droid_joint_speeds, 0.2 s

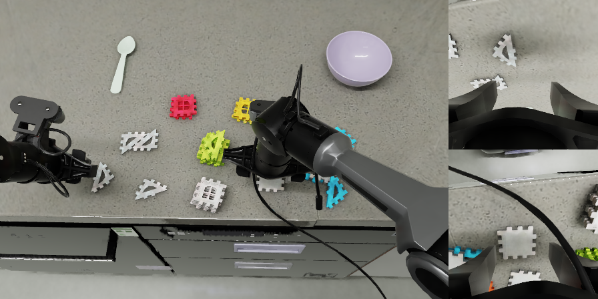R joints 41 106 -80 -3 63 48, 290 -63 39, 11 8 -99, 10 99 9, 65. L joints 3 73 -49 -7 47 18, 288 299 90, 43 -13 -89, 20 98 -5, 62. Camera 4 -5 715, 45 4 -89, 2 -100 -3

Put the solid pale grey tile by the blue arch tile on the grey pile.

[0.00, 0.00, 0.00, 0.00, 0.00, 0.00, 0.23, 0.00, 0.00, 0.00, 0.00, 0.00, 0.00, 0.27]
